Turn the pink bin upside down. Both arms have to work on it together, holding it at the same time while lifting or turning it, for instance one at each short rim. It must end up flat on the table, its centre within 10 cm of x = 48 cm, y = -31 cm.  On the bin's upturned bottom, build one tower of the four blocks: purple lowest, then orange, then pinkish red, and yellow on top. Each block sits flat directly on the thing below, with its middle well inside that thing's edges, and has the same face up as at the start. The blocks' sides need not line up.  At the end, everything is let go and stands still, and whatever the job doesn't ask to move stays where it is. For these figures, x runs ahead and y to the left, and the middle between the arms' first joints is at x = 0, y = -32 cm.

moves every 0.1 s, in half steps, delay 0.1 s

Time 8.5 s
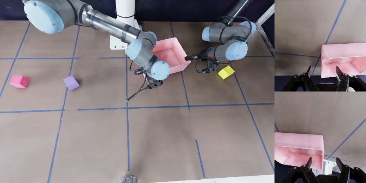C564 R522673372487581558407509465088 L596671398472580553407491465088

R503512501498500501460 L494518511500500500460
R502516504 L496520511
R500516504501500502470 L497520508500500500473
R500516504501500502485 L499518507500500500489
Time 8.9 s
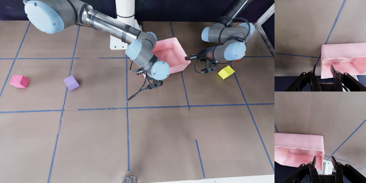C564 R522674372487581557407509465047 L595673399472580553407491465048

R500516504 L500518504
R500516504 L500516504
R500516504 L500516504
R498516505 L500516504
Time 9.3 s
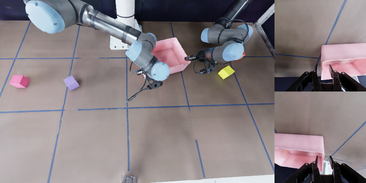C564 R522676372486581558407509465044 L595675399472580553407490465044

R498516505 L500516504
R498516505 L501516506
R498518505 L501516506
R496520506 L500516504
